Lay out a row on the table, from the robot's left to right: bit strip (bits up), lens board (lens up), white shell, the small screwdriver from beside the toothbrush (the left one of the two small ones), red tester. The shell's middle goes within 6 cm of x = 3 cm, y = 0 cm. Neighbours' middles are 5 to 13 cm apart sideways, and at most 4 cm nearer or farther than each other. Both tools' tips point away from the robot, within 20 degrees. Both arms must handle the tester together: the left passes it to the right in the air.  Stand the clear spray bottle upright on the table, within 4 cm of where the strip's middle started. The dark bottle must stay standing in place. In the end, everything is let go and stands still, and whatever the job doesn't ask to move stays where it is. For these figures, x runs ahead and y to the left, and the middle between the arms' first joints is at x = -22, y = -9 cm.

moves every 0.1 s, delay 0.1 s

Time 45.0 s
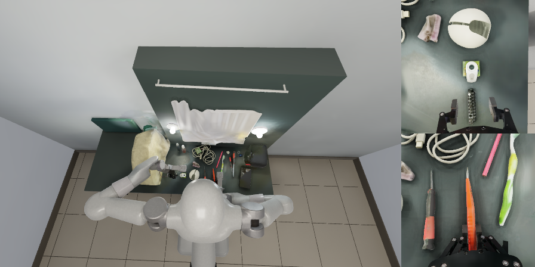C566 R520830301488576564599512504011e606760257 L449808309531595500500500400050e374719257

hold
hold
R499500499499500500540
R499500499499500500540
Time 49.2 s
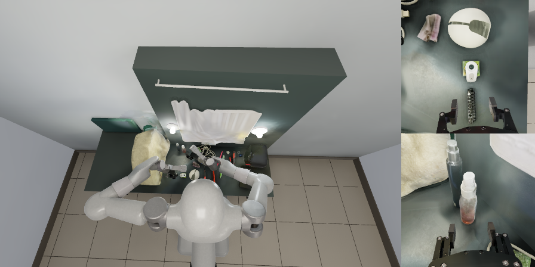C566 R467816354428548550557502582050e583759287 L449808309531595500500500400050e374719257

R488505514504489504500
R489504513503492503500
R490504509502494502500
R491503507501497501500
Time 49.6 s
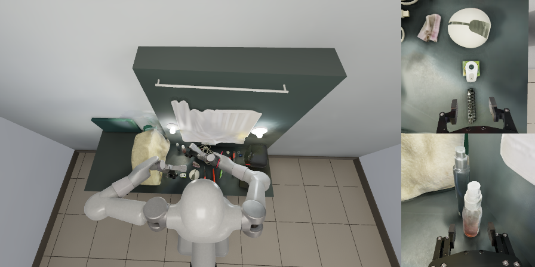C566 R462818358419542541546501589050e578758290 L449808309531595500500500400050e374719257

R492503505
R492502503
R494501503
R494501503
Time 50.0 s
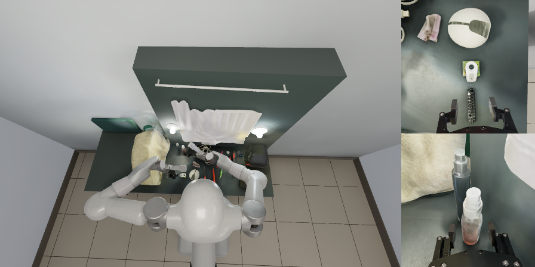C566 R460819360419542541545501589050e574759291 L449808309531595500500500400050e374719257

R494501503
R494501503
R496501502
R498500501
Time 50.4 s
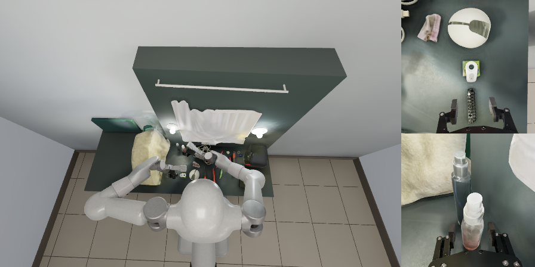C566 R458820361419542541545501589050e572759291 L449808309531595500500500400050e374719257

hold
hold
hold
R500500500500500500460
R500500500500500500460
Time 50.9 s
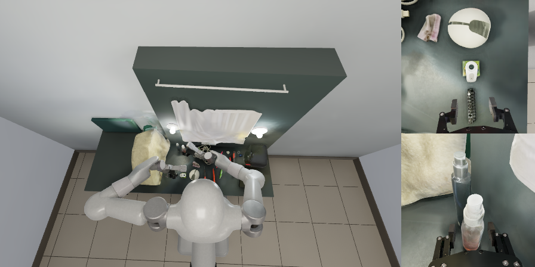C566 R457819361419542541545501589040e572759291 L449808309531595500500500400050e374719257

R500500500500500500461
R500500500500500500471
R500500500500500500471
R500500500500500500471
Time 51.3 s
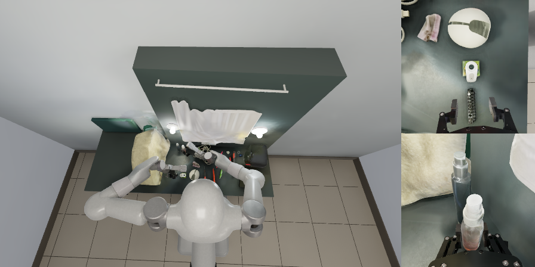C566 R457819361419542541545501589030e573759291 L449808309531595500500500400050e374719257

R506494495
R511488489
R501491482
R487496476
R482500475
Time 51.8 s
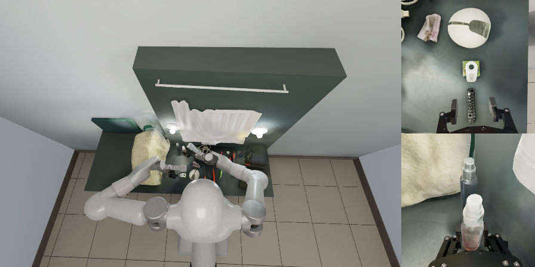C566 R457816355419542542546500589030e576759290 L449808309531595500500500400050e374719257

R481500475
R482499478
R483499478
R487500483e495509493
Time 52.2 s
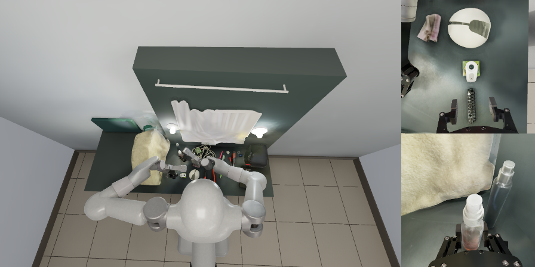C566 R450815346419542541546500589030e574761288 L449808309531595500500500400050e374719257

R492501490e496508493
R494503493
R495505494
R495506494
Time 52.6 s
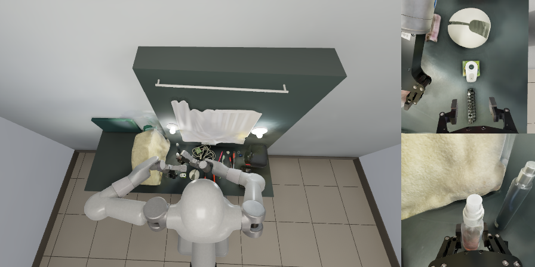C566 R448816343419542541545500589030e573763287 L449808309531595500500500400050e374719257

R496506494
R496505495
R497505495
R496505495
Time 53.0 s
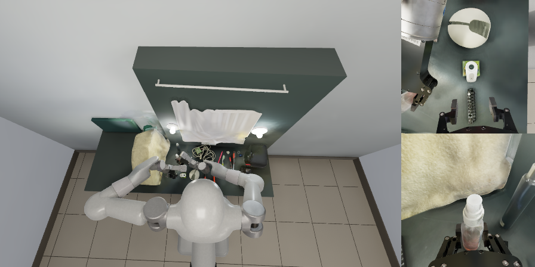C566 R446818341419542541545500589030e571764286 L449808309531595500500500400050e374719257

R497505495
R498503497
R500502499
hold
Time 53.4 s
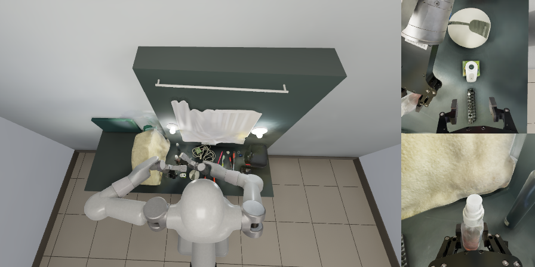C566 R446819340419542541545500589030e571765286 L449808309531595500500500400050e374719257

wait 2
R500500499500500500525
R500500499500500500525
R510495494500500500522
R520491489500500500506
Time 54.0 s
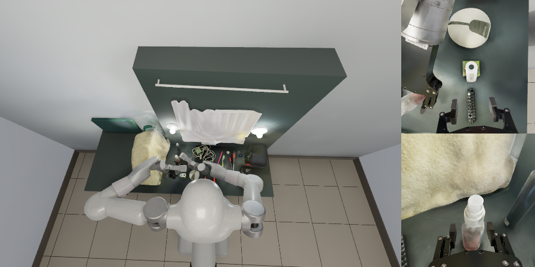C566 R446818339419542541545501589053e573765285 L449808309531595500500500400050e374719257

R527490489
R525490490
R519492493
R516481498
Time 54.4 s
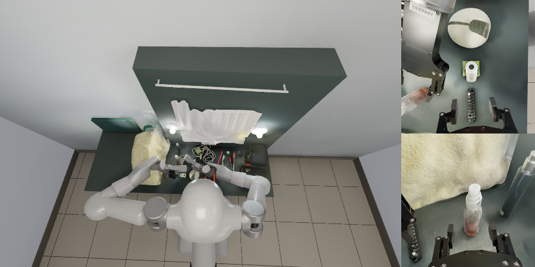C566 R455814335419542541545500589054e582763283 L449808309531595500500500400050e374719257

R516470501
R511476505e513496496
R505491504e504501496
hold
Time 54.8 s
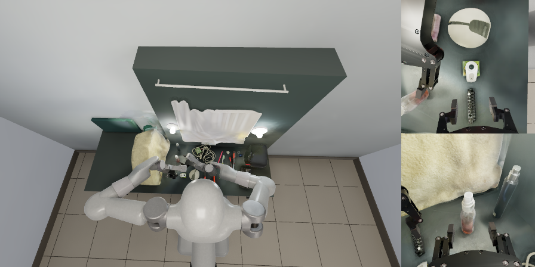C566 R458806335419542541545500589054e587761283 L449808309531595500500500400050e374719257

hold
hold
hold
hold
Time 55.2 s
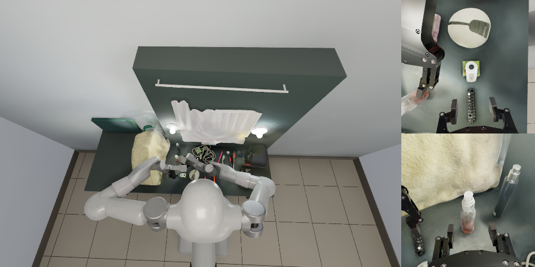C566 R458806335419542541545500589054e587761282 L449808309531595500500500400050e374719257

hold
hold
hold
hold
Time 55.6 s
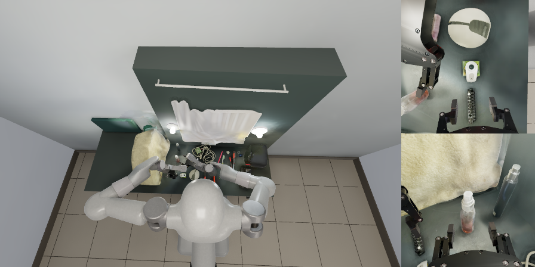C566 R459806335419542541545500589054e587761282 L449808309531595500500500400050e374719257

hold
hold
hold
hold
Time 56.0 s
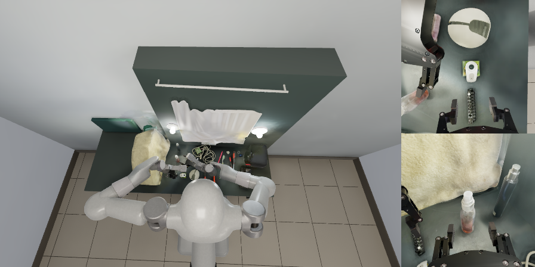C566 R459806335419542541545500589054e587761282 L449808309531595500500500400050e374719257

done
